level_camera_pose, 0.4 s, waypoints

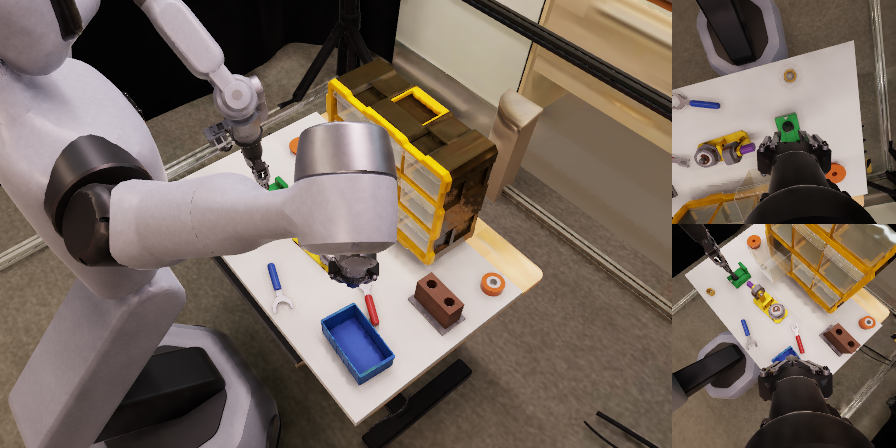R 31 958 613, 1 97 26, 100 0 -4, 0. L -188 1064 979, 9 100 4, -44 0 90, 41. Camera 1128, 0 78 63, 100 0 0
R508740403501597526600500496000 L453766495509600504456500590041

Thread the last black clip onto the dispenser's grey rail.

R508740403501596526600500496000 L462747496507600504452500588000
